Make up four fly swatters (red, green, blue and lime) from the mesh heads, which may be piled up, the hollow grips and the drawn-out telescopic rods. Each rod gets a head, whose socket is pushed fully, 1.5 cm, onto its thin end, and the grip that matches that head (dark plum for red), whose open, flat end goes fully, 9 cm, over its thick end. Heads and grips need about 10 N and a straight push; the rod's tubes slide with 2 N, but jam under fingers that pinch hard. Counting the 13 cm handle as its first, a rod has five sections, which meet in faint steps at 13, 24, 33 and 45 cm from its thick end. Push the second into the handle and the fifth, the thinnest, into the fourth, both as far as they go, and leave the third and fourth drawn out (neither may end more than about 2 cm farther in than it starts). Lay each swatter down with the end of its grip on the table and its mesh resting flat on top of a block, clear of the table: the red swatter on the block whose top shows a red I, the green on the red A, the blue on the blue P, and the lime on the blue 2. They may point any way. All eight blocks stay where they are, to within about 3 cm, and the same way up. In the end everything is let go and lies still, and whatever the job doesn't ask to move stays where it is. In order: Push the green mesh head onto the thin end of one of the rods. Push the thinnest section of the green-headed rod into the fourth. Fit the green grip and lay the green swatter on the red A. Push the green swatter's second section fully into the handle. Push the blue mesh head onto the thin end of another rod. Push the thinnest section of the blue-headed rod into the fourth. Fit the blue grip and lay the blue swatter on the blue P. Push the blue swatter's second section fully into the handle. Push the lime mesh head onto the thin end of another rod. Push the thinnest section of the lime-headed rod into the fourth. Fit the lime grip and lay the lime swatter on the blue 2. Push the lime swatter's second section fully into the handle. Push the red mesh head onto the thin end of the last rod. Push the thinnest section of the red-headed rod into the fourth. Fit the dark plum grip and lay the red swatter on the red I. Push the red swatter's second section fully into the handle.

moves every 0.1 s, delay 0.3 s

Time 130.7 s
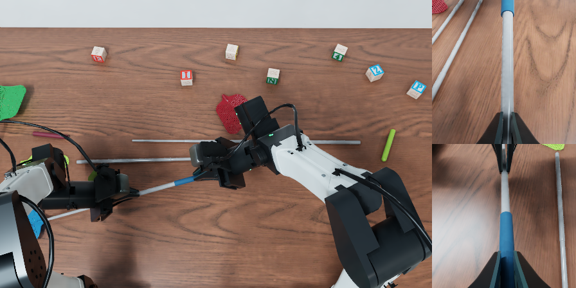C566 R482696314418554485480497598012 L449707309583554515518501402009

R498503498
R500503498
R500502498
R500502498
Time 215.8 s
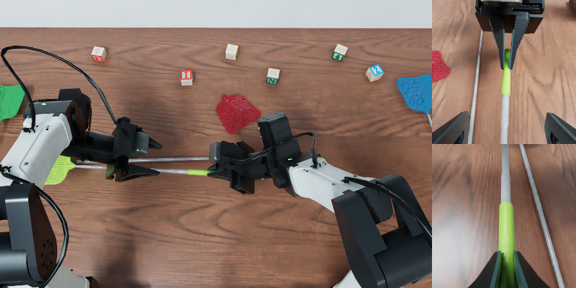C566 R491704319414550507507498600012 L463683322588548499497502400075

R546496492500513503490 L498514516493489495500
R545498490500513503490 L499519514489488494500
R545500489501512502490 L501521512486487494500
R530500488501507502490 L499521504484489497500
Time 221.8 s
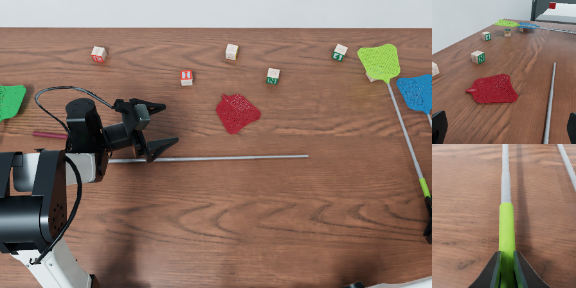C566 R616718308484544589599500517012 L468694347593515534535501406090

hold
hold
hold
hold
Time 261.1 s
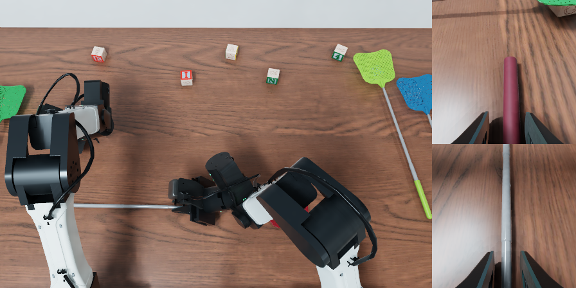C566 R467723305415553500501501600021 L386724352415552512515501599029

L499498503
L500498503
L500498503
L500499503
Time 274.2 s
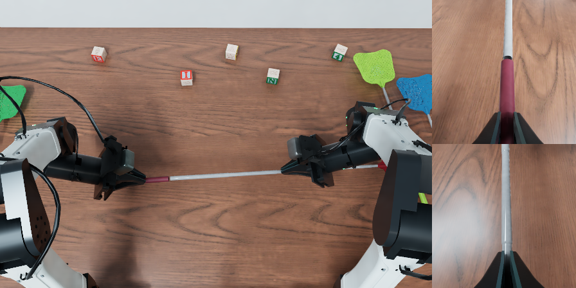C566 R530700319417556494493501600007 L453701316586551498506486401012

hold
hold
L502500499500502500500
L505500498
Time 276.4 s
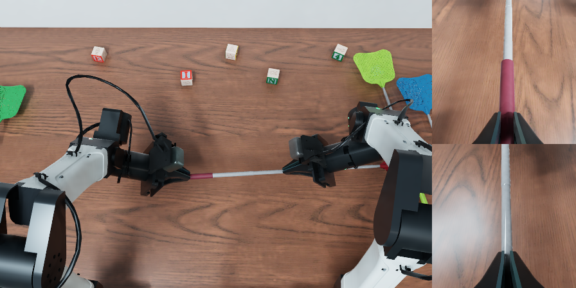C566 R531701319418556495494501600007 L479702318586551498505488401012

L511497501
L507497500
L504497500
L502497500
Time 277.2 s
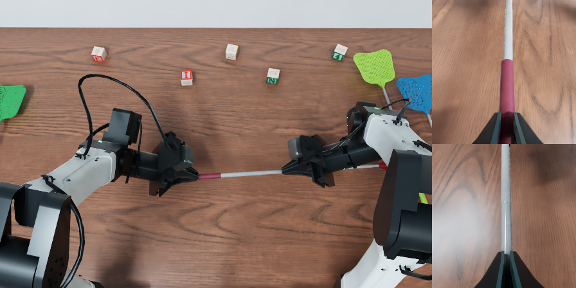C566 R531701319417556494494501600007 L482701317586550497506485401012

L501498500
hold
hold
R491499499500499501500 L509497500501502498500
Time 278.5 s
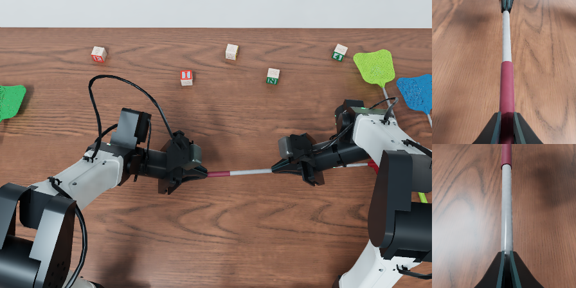C566 R525700320416553493491499600007 L487700319588548498504490401012

R475493488496498508500 L520495494498506491500
R476493488496498508500 L519497493497505492500
R477492488497498508500 L518498493497505493500
R477491488497497507500 L517499492496505494500
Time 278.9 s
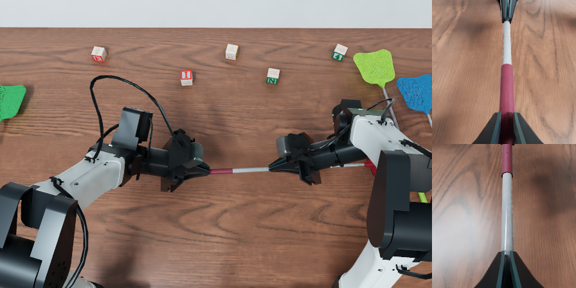C566 R522700320414551494492499600007 L490698320589545499503492400012

R478490488498497507500 L517499493496505495500
R478490489498498507500 L516501494497504495500
R481490489499498506500 L514501494498504495500
R484489489498498506500 L512501493497505496500
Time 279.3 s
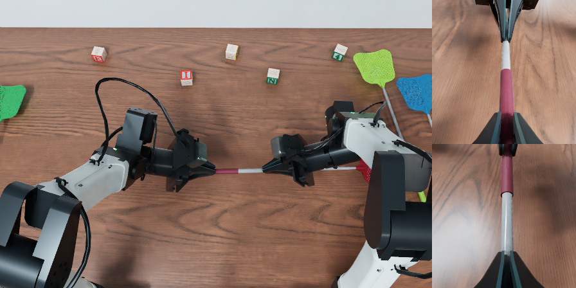C566 R519700320413548493492500600007 L492698320591541499503492400012

R489490491499498502500 L508503494496504499500
R491491492500499499500 L506504495496503502500
R494492493501499497500 L504505496496502504500
R497492496502500494500 L503505500498501506500
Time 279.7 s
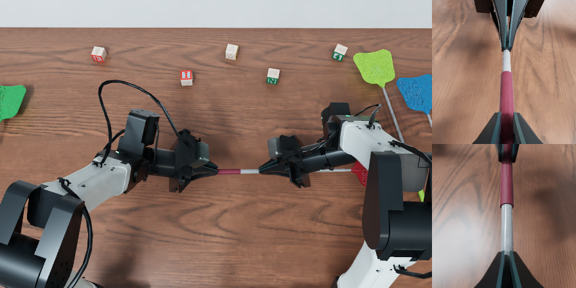C566 R518701319412547493493501600007 L493698319592540500503491400012

R500493500504501493500 L502505503500499509500
R501495501504501492500 L502505504501499509500
R502494501503501494500 L502503504502500506500
R502494501503501496500 L502502505503500504500
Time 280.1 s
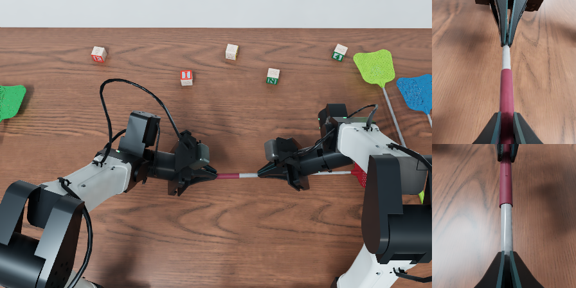C566 R517702318415552492493504600007 L492700317589545497505484401012

R501493501503501497500 L502502505503500504500
R501493501503501498500 L502501505503500503500
R501493501503501498500 L502501505503501503500
R501492501502501498500 L501501505502500503500
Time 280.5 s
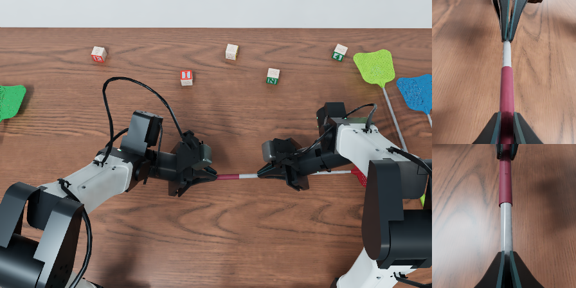C566 R517702317416554492493503600007 L493700317588547497506484402012

R500493501 L501502504
R499496500 L500503503
R498497500 L499503503
R498497500 L499502503
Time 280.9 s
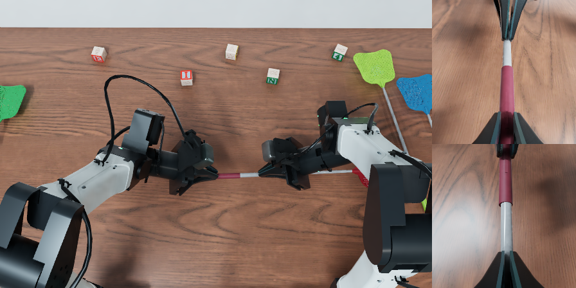C566 R518701318418557494493501600007 L493700318587549498505486401012

R498497500 L499502502
R498497500 L499502502
R498497500 L499502502
R498497500 L499502502
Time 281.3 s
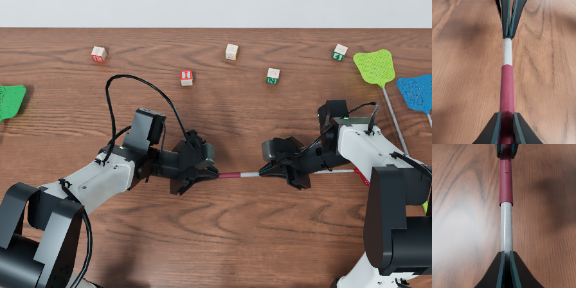C566 R518701318418558494494502600007 L493700318587549498505486401012

R498497500 L499502502
R498497500 L499502502
R498498500 L499502501
R498498500 L499502501
R499498500 L499502501
R498498500 L499502501
R498498500 L499502500
R498498500 L499502500
R498498500
R499498500
R499498500
R499498500
R500498500500500501522 L499501500500500500490
R501497500499500500522
R509494501499501497512
R520494504500502492500 L502494497500502497490
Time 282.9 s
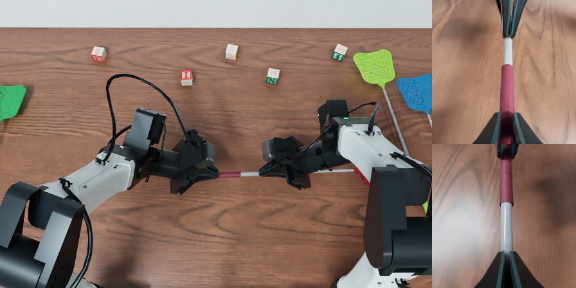C566 R517700318417555494493501600016 L493701318586551498506486401011

R528486507502502490509 L502497497501502493490
R534480509504502489509 L502500498501501490490
R536483510505501489505 L501506493498502490490
R535489509506506490532 L490515488493499490490
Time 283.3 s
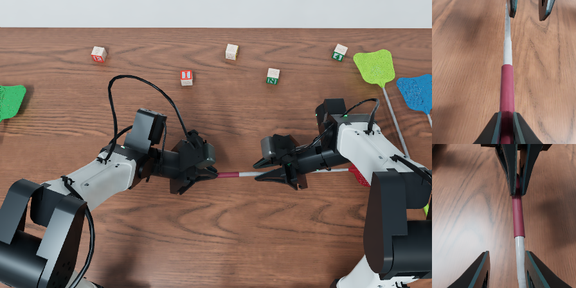C566 R515692316413549491492505600032 L493701320586551500507489401011

R534494507506510491532 L481516490493497488490
R529502503503515492538 L468513490493492490490
R523512500500518494524 L461510488493489493490
R519521497494519495511 L462506489494488495490
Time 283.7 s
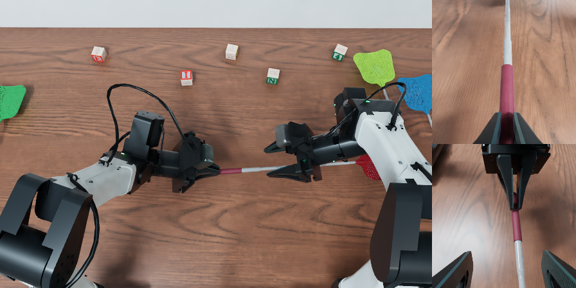C566 R521681318412548498497499600067 L492703321591541504507494400011

R519523497490521496500 L461500491497487496490
R519522498489522496500 L460495493500487496490
R519522499488523497500 L459495494500487496490
R518523500488524497500 L460496494501487496490
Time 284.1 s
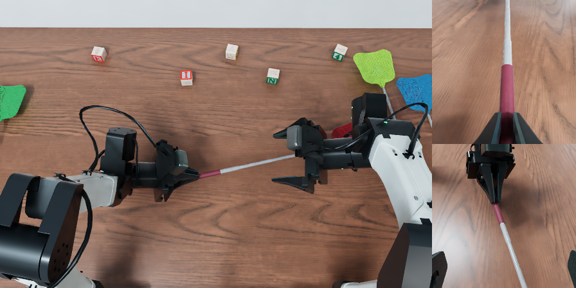C566 R522678318411543514511489599091 L479709320591539516522487403011

R518524501487525498500 L459497493502487497490
R518524502487526498500 L460497492503488497490
R519525503486527499500 L460497493504489497490
R519526505486529499500 L461497492504489497490
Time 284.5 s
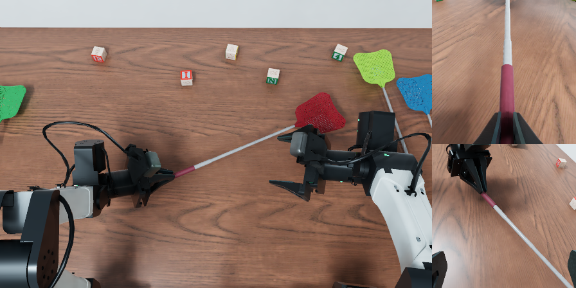C566 R522677316412538528525487596091 L464709321587538532540485410011

R520527507486530499500 L462497492504489497490
R522528510486531499500 L463497491505489498490
R522528512486532500500 L463497492505489498490
R522528513487532500500 L464497492505489498490
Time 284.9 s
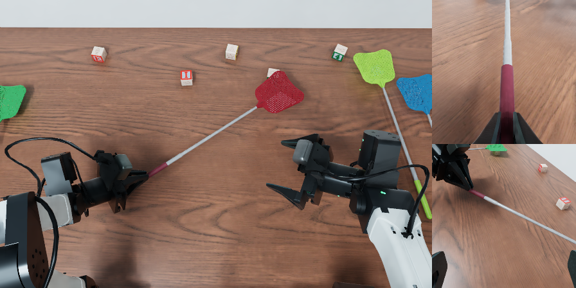C566 R522676314414531541539488591091 L448710321580537547556484418011

R523527515488534500500 L464498493505489498490
R525525516489535501500 L463499493505488498490
R527524518489536501500 L464499494504489498490
R528523520490531500500 L478498496504494498490
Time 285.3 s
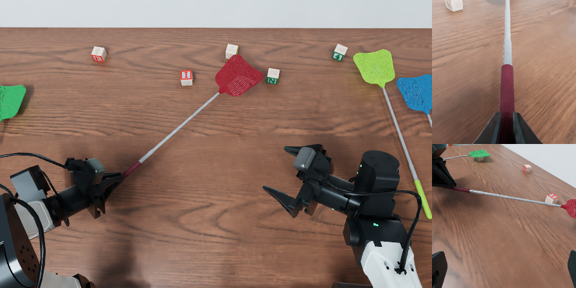C566 R522677312419527552552492585091 L434710321571536561569486429011

R529530521491530499500 L482500499505496499490
R528535521493529499500 L483502501505496499490
R527538518492529499500 L481504501505495499490
R528533518492527498500 L486501501504497498490
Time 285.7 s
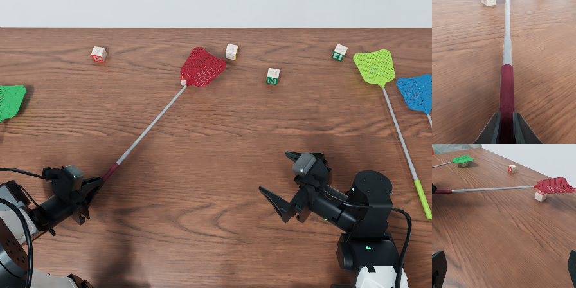C566 R522678311426524562564497577091 L424712319563536569577485437011

R529526518493524497500 L493502501504499498490
R529520519494522496500 L497503501505500499490
R527518518495520496500 L500504500504501498490
R527517517496519496500 L502505497502501497490
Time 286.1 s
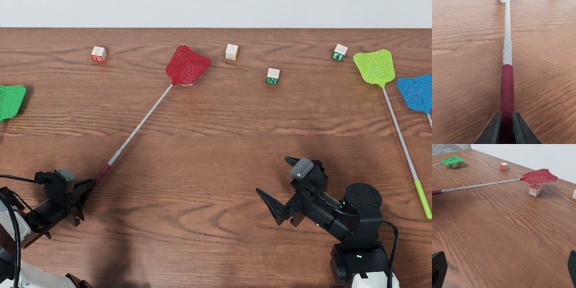C566 R521683311430523567569500572091 L419715319559535573580485442011

R526517516496519496500 L502504497502501497490
R526518516495519495500 L501504498503501498490
R525515515496517495500 L501504498503501498490
R522510514498515496500 L501501498503501498490
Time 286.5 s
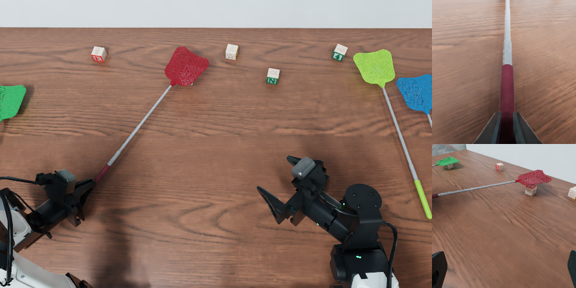C566 R522684312431524568571501571091 L418718320559535573580486442011

R518508511498513496500 L501498499504501498490
R514506509499510497500 L500496499504501499490
R511502507500508497500 L501495499503501498490
R508502505500505498500 L501495498503500498490
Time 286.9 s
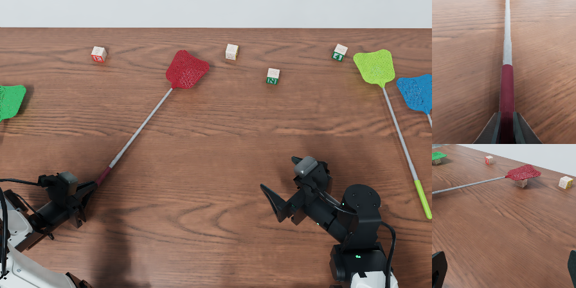C566 R525687314437527573576502565091 L418721320559535573580486442011

R505501503500503499500 L501495499503500498490
R502500501 L501496499503500498490
L503498498
L503499497
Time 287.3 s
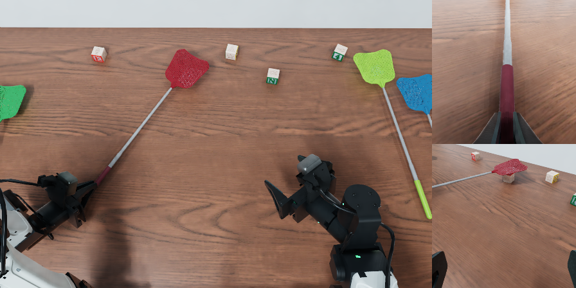C566 R528688315443529577580500560091 L418720320559534573580487441011

L503501497
L502502497
L502501498
hold
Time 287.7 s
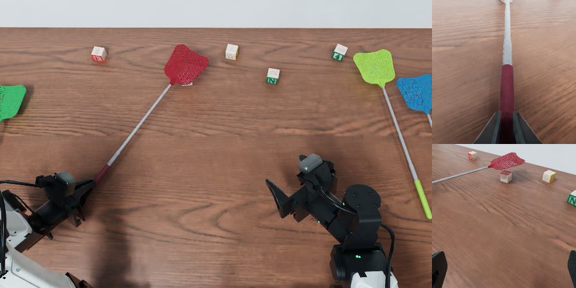C566 R528688315443529577581500559091 L418719320560531574580488441011

hold
hold
hold
L501503499498501502490
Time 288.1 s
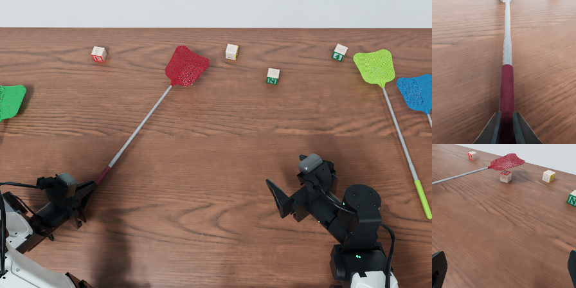C566 R528688315443529577581500559091 L419719319560531574580486441011

L503506498497501503490
L502506499497501504490
L502507500498501505490
L502508499498501505490
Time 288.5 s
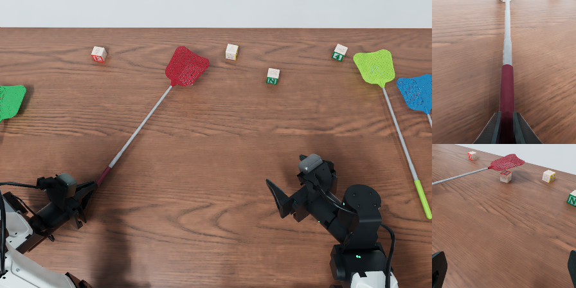C566 R528688315443529577581500559091 L419720319560532573579484441011

L503509499498501504490
L503510500498501503490
L503509500498501502490
L503507500
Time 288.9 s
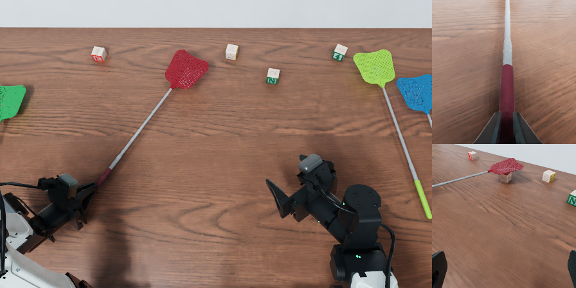C566 R528688315443529577581500559091 L419721319559534573580486442011

L503505500
L503505500
L503505500
L503505500
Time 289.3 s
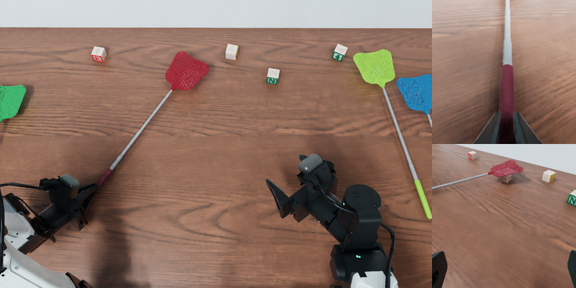C566 R528688315443529577581500559091 L419722319559534573580486442011

L503505500
L503505499
L502505499
L502505499
L502505499
L502504499
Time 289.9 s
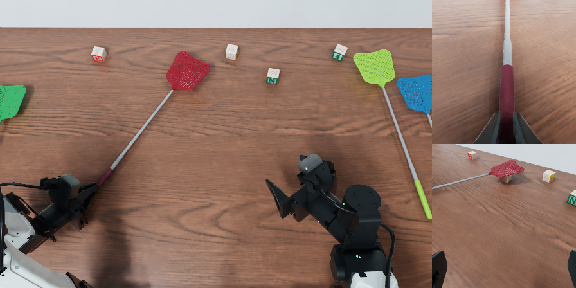C566 R528688315443529577581500559091 L419722319559535573580487442011

L502504499
L501504499
L501504499
L501504499
L501504499
L501504499
L501504499
L501504499498500501519
L501504499498500501519
L501503499498500501514
L497501499
L497501499
L497501500
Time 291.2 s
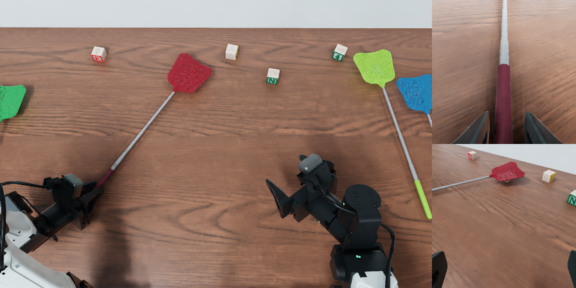C566 R528688315443529577581500559091 L420723319560535572579487441028

L497492500
L497483500
L496467500
L493452502505500502500
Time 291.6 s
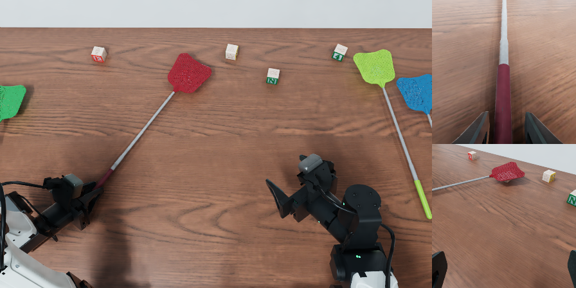C566 R528688315443529577581500559091 L420723318560536571579486441029

L485440498509501504528
L475434496512500506528
L467433491516501510540
L464434487519503512534
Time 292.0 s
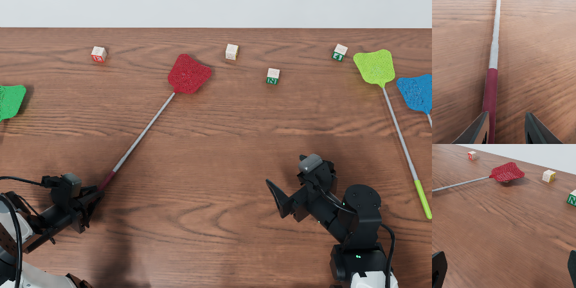C566 R528688315443529577581500559091 L422715313562542567579472445043

L470453495521504515519
L476472506522504519500
L486485508516503514500
L489486508512501508500
